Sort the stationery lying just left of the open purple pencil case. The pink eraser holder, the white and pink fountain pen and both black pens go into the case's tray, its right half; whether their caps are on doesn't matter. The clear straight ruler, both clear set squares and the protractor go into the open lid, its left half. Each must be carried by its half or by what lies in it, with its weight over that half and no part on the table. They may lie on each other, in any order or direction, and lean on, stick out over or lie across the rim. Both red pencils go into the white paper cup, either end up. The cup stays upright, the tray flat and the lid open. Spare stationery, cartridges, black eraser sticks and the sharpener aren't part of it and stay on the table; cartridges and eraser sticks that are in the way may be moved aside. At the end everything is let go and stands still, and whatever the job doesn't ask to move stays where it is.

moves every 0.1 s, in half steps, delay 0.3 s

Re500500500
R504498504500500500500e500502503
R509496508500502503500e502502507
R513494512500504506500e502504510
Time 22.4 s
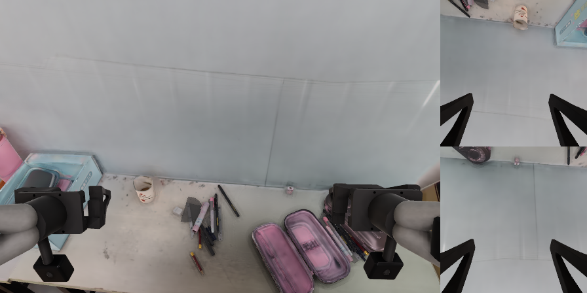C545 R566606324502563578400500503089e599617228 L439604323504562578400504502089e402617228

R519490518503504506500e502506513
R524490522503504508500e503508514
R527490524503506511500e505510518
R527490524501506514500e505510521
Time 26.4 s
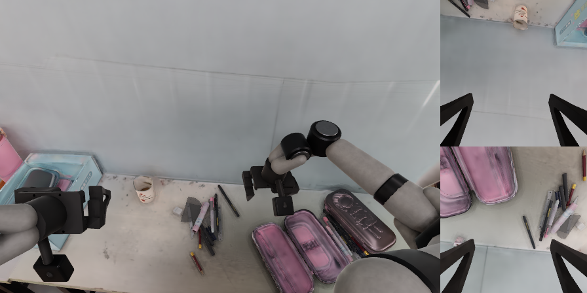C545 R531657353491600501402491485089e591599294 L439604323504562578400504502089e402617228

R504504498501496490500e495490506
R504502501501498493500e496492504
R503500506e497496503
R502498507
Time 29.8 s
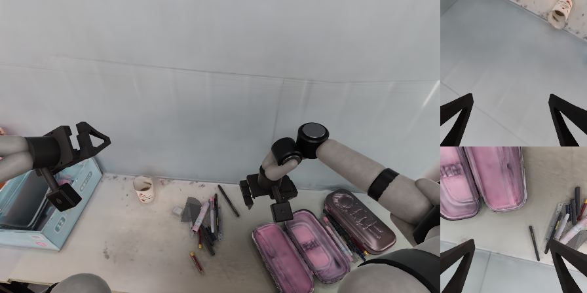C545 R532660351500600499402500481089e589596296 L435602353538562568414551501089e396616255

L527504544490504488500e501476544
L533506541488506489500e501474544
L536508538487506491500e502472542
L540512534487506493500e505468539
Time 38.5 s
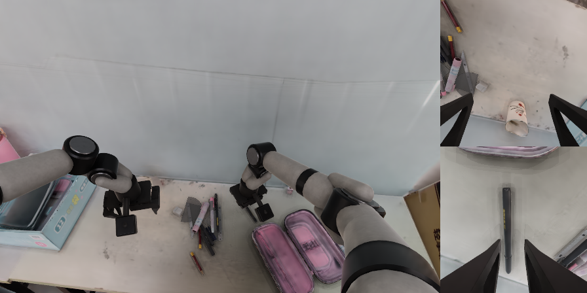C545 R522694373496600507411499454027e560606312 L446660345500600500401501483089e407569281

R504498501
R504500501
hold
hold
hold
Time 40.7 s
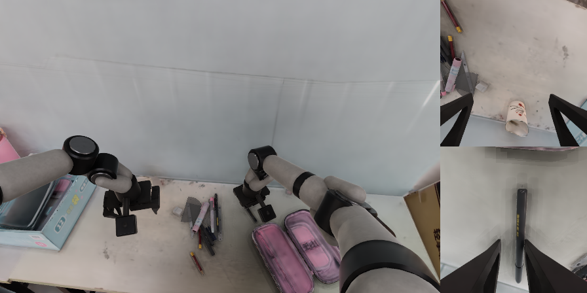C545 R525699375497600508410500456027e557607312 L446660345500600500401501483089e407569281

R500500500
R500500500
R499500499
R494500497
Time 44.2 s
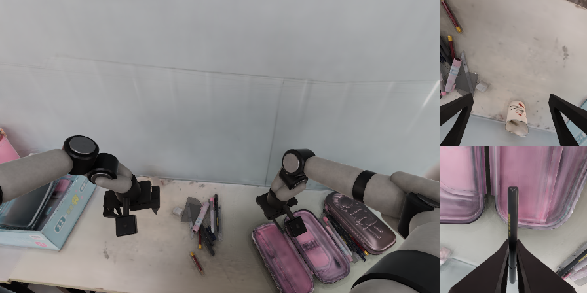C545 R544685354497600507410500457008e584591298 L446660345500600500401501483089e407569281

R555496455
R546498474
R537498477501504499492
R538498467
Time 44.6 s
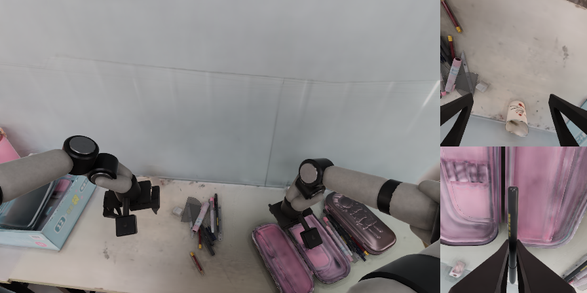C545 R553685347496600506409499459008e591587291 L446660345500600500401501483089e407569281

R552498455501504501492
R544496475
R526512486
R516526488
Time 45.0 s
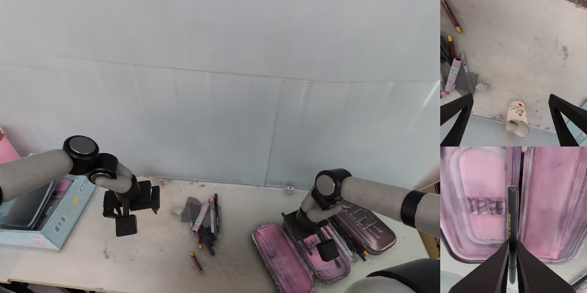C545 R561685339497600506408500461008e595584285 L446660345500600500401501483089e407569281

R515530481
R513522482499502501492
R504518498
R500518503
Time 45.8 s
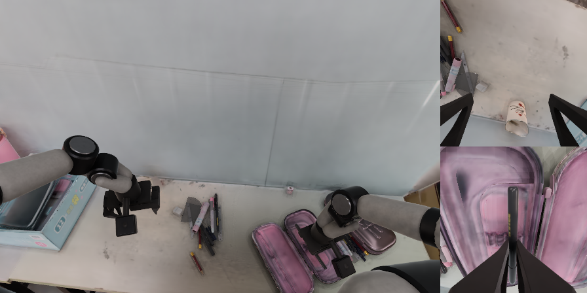C545 R568692335497600507407500463008e598584281 L446660345500600500401501483089e407569281

R497516506
R497512506
R496506507501500501514
R496500507501500501509
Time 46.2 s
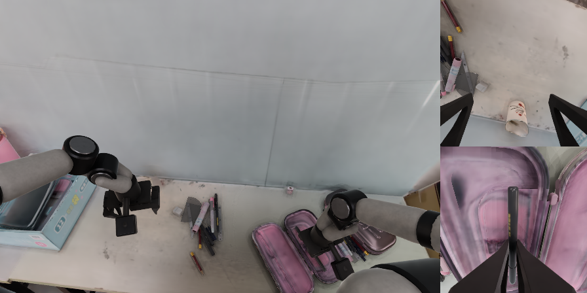C545 R568695334497600507407500463008e598586281 L446660345500600500401501483089e407569281

R498500509501500501507
R499500507
R499500507
R499500504
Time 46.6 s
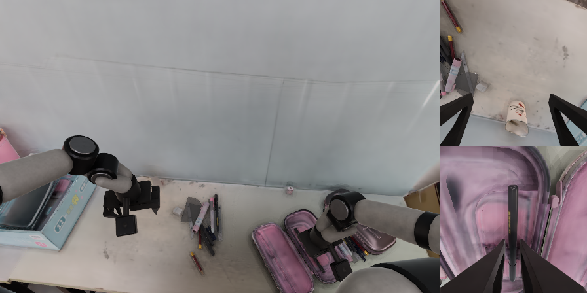C545 R568696334497600507407500463017e597587282 L446660345500600500401501483089e407569281

hold
hold
hold
hold
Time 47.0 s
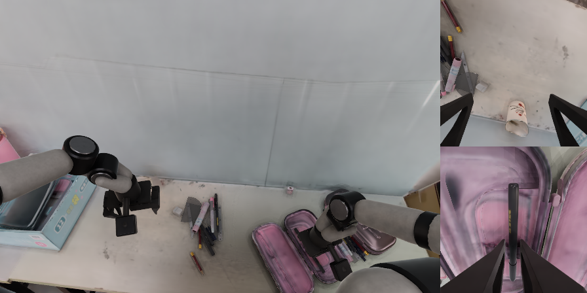C545 R567696335497600507407500463017e597586282 L446660345500600500401501483089e407569281

R499480501
R499462501
R483442506500504500500
R472430510499508499500
R453454516499510499500
R440478527500514497500
R429496524499514499500
R429500522497514500500
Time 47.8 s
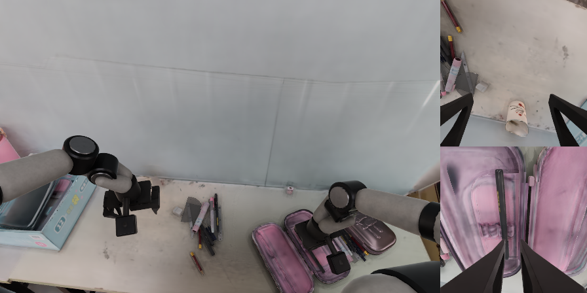C545 R563685337497600507405499469017e596583282 L446660345500600500401501483089e407569281

R433498528499516499500
R430498529499516499500
R429496527499514499506
R432496527499516499506
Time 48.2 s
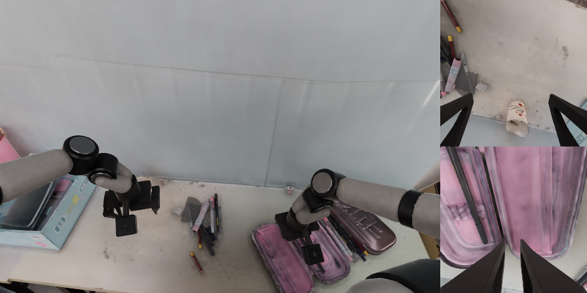C545 R548685341498600505402499479017e592585289 L446660345500600500401501483089e407569281

R432496527500516500500
R430496526500516500500
R429498524497516500500
R432498524497514500500
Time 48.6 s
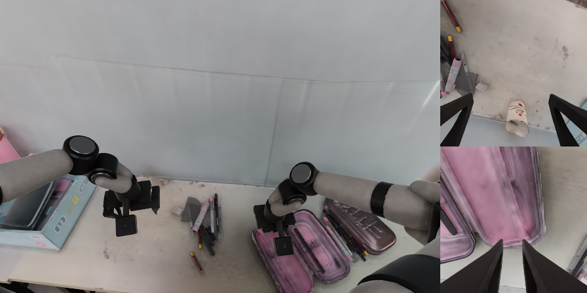C545 R534685347499600504400499491022e586589296 L446660345500600500401501483089e407569281

R430498523497514500500
R430500520496516499500
R429500522496516499500e460536526
R427500520497514500506e459536524
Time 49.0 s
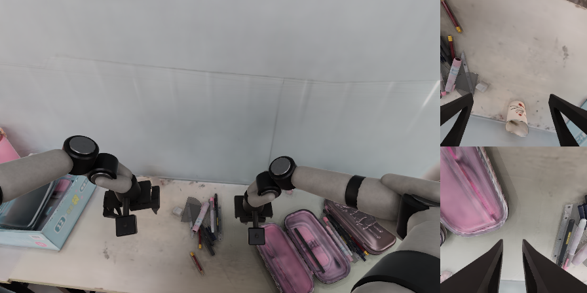C545 R521684353499600504400499503022e580593302 L446660345500600500401501483089e407569281

R429504516494516500506
R431502516496516499500
R429498519497516500500
R429498519497514500500
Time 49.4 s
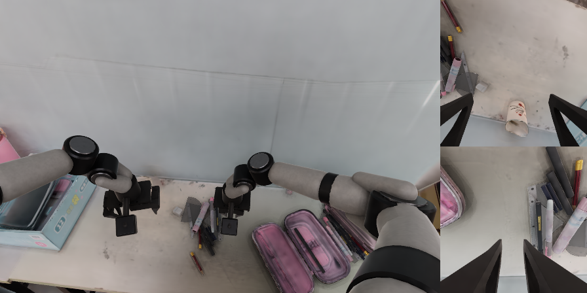C545 R507685358500600502401500515028e571598307 L446660345500600500401501483089e407569281

R438500514496512499500
R455500505494508500500
R469510504497506500500
R480522504499506499500
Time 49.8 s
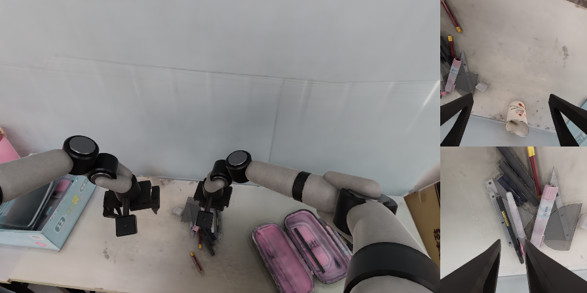C545 R494685363500600502403500525028e562603311 L446660345500600500401501483089e407569281

R485526502
R486518501497502500500
R487512502
R487510502500502500500
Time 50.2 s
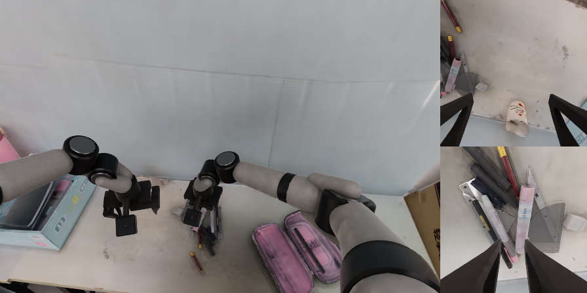C545 R488688364501600500404500529028e556606312 L446660345500600500401501483089e407569281

R489512500
R490512502499502501500
R492512503
R492506503
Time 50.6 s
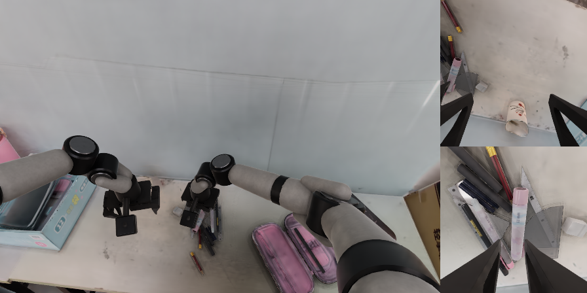C545 R486691364501600500405501530028e553608313 L446660345500600500401501483089e407569281

R493502499
R496498499
hold
hold
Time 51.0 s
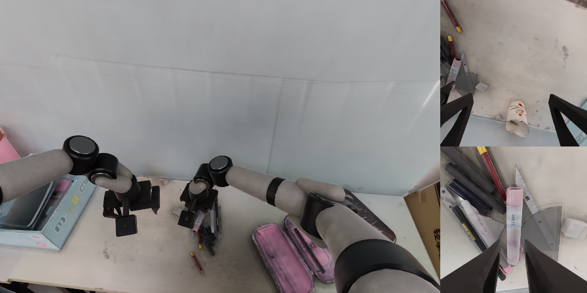C545 R485692365500600499405501532028e551609313 L446660345500600500401501483089e407569281

R499504499
R499510499
R500520497
R500524497
R500526497
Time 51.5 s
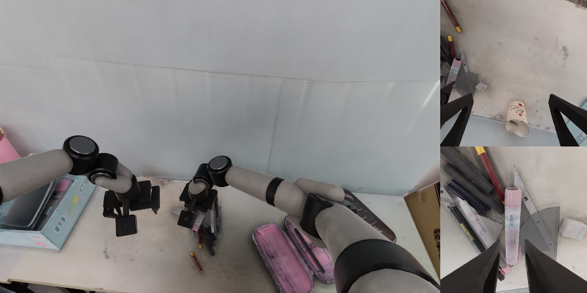C545 R485693365500600500405500532028e550609313 L446660345500600500401501483089e407569281

R497526497
R496514499500500500480
R496504499500500500480
R499500499500500500491
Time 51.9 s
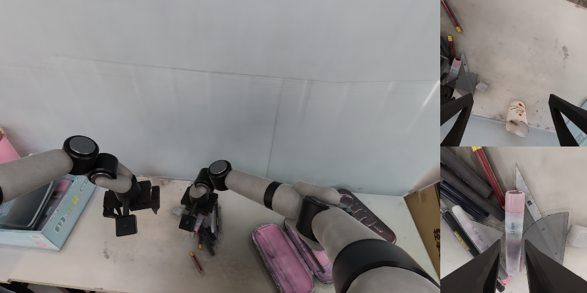C545 R485698365500600500405501532022e549611312 L446660345500600500401501483089e407569281

R501500499500500500492
R501500499500500500492
R501500499500500500492
R494484497
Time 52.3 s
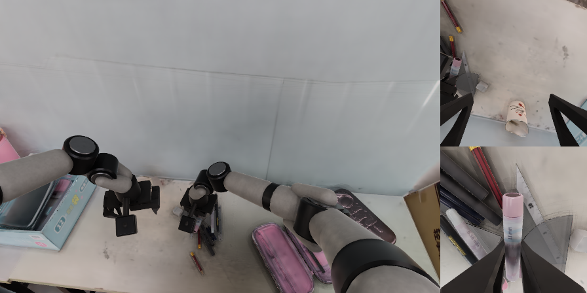C545 R485699365500600500405500532017e548612312 L446660345500600500401501483089e407569281

R488470495
R490454496
R500448500
R507468501
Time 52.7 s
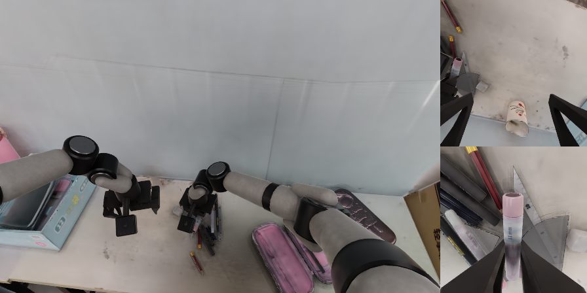C545 R482695364499600499405499531017e549610313 L446660345500600500401501483089e407569281

R507490501
R508500500
R508500497
R506500497
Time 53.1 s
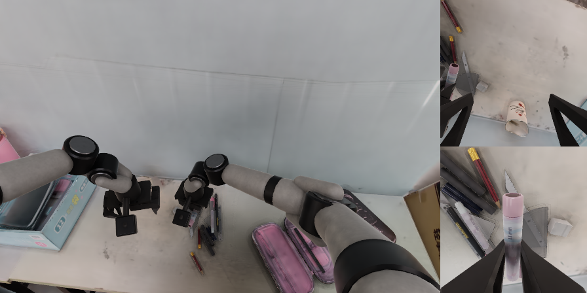C545 R482689365499600501405499531017e550608313 L446660345500600500401501483089e407569281

R506500497
hold
hold
hold
hold
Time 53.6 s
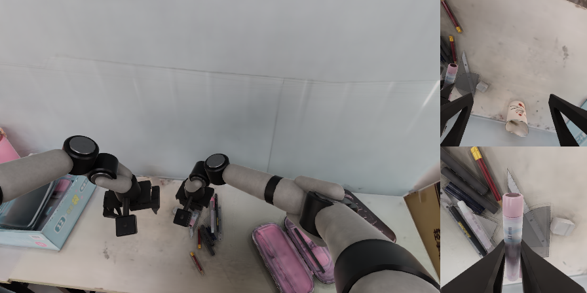C545 R483689365500600500405500531017e551608313 L446660345500600500401501483089e407569281

hold
R521488495 L506504497497498500500
R541476491 L513510495496496499500
R566478493500496497490 L518514492496494499492
R576482494501490499490 L518516489494492500492
R573488488500486500490 L519518485493494499500
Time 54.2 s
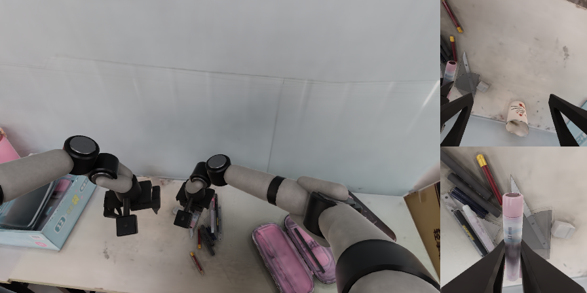C545 R487687362499600499405499531016e556606312 L448660345501600500402501482088e408570281

R570494488501486501490 L522518485493496499495
R570496488501486501490 L522518485493494499495
R569498487501484501490 L523516483491494498500
R572498490501484501490 L525516485493496496495
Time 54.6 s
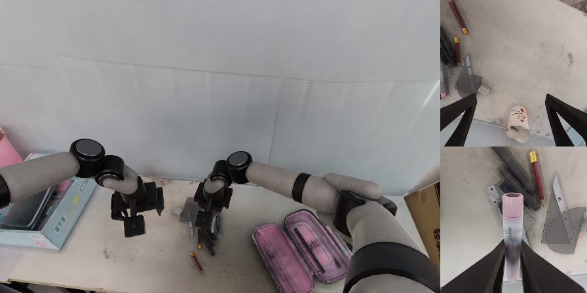C545 R500685360500600499403500523016e566602309 L450663344501600497403501477079e408571283

R572498490501484501490 L525516485494496497495
R570498488501484499490 L523518483493494499500
R572498487501484499490 L526516483491496498494
R569498487501484501490 L525516485491496498494
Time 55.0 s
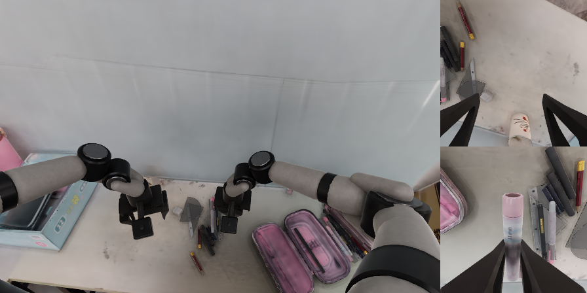C545 R514685357500600498401500512016e574598305 L454665342503600494404502473071e409572284

R570498488501484501490 L522516485493494499500
R572498487501484501490 L521516484493494499495
R570498486501484501490 L523516483493494499495
R570498486500484500490 L526516483493496499500
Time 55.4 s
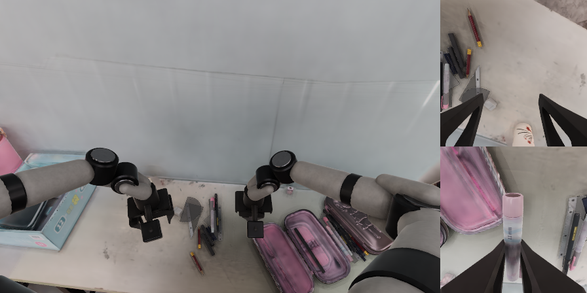C545 R528685354500600499400500501016e581594301 L459668340505599490405502469065e410574286

R570498486500484500490 L525516482491496498495
R570498486501484501490 L525516482493496496495
R567496489501484501490 L522516485493494499500
R570500483499484501490 L525516482491494498494
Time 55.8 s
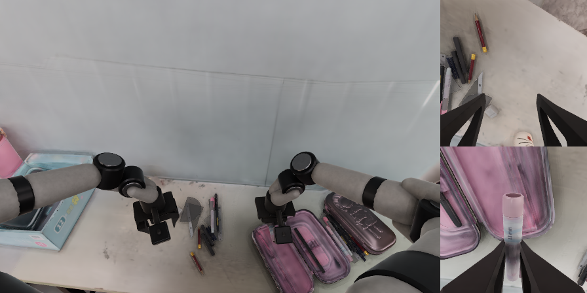C545 R543685350501600499401501489017e587591296 L463670338507599486406502465058e410576288

R569500481499484501490e528506472 L526516483491496498494
R569500481499486501490e527508470 L523516483493496499500
R570504477497486500490 L522516482493494499495
R573506477497484500490 L522516482491494498495
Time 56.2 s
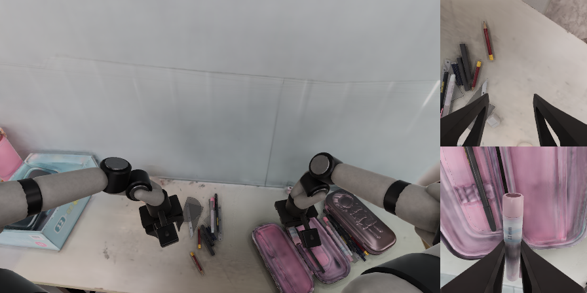C545 R557684348500600501403500477017e592590291 L467673337509598483408502461049e411578289

R569502481499484501490 L525516482491496498500
R557520485497488500490 L528518482491494498495
R547542484497490500490 L529520480491492498495
R523558486 L530524479490492496491
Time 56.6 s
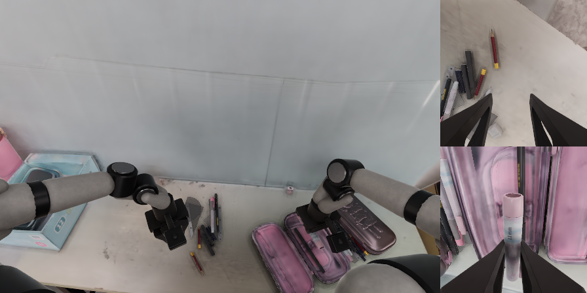C545 R571685344500600501406500466017e596591286 L471676335512597480410502457044e412580291

R508562494 L533524479490492496494
R500536500499502501514 L530526482490492496492
R492512503500500503510 L528526482490492496495
R497498506501500501507 L522532485491494498500
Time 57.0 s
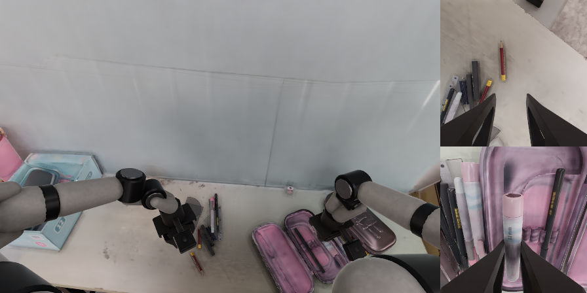C545 R578694341501600499407501462017e598594284 L477680332515596476412502452032e413584293

R499496507 L515536489496496499500
R500482506 L508530494
R502468507 L504522496
R500464506 L500516500
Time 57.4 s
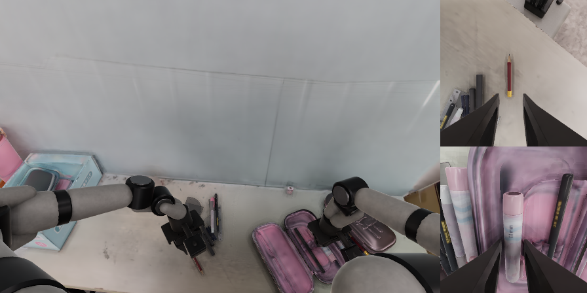C545 R577697341500600498407500462026e597596284 L482685330518594471414501449027e415588295

R503470500 L501514499
R501478499 L500512500
R503482500 L499510499
R503484500 L499510499
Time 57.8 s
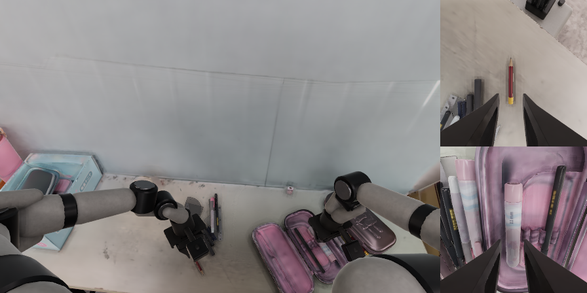C545 R577691342499600500407499463026e598593284 L482688329518594471414501449027e416591296

R503484497 L501510499
R504482498 L501510499
R504486498 L501508499
R501492499 L499508499
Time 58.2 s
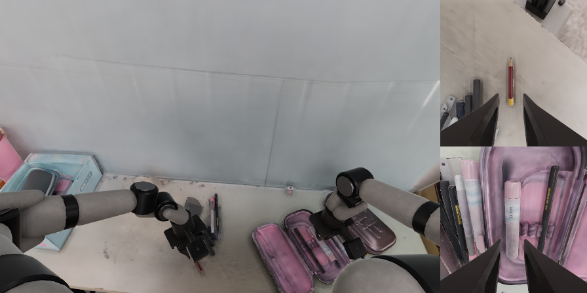C545 R576688342499600500407499463026e598592283 L482689329518594471414501449027e416591296

R500496497 L499506499
L499506499
L499504499
L499504499
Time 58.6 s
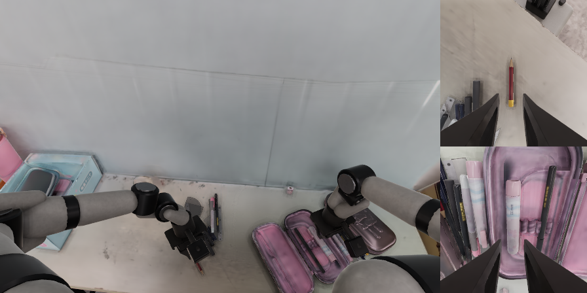C545 R577687342499600500407499463026e598590283 L482689329518594471414501449027e416592296

L499504499
hold
hold
hold
hold
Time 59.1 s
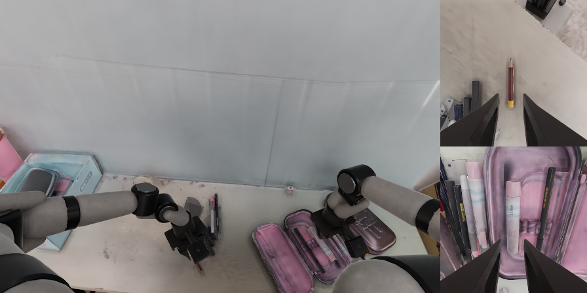C545 R577686342500600499407499463026e598590283 L482690329518594471414501449027e416592296

L500504500
L500508500
L500512500
L503514500
L503512500
L503512500
L503512500
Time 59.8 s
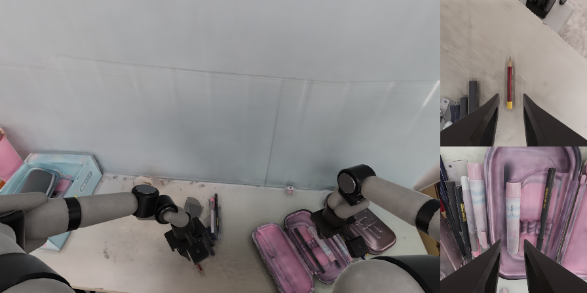C545 R577686342500600499407499463026e598590283 L482692329518594471414501448027e416593296

L503512500
L504512501
L504512501
L504510501
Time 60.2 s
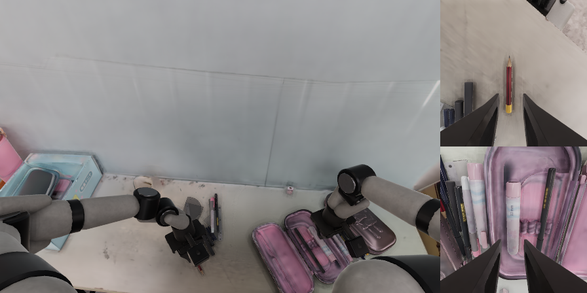C545 R577686342500600499407499463026e598590283 L482695329518594471415500448027e417595297

L504510501
L504510501
L506510500
L506510500
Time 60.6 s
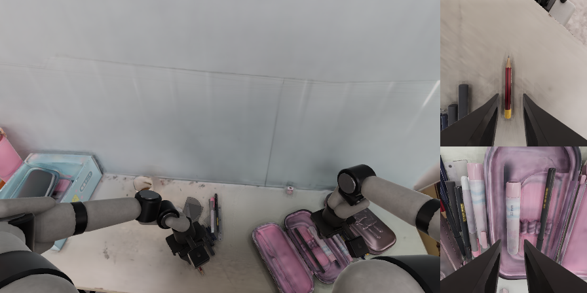C545 R577686342500600499407499463026e598590283 L481698329517594471415500448027e418597297

L500500500500500500500
hold
hold
L500496503
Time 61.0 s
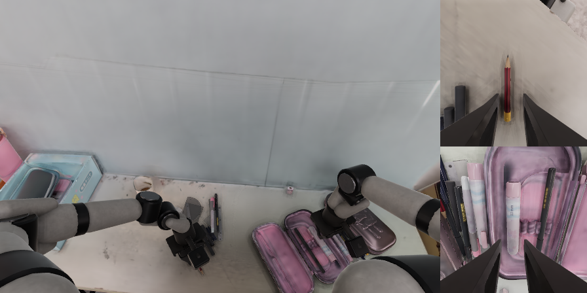C545 R577686342500600499407499463026e598590283 L482699329517594471414500449028e418598298

L500494500
L500492500
L497494500
L500496500
L501496499
L501496499
L506496500
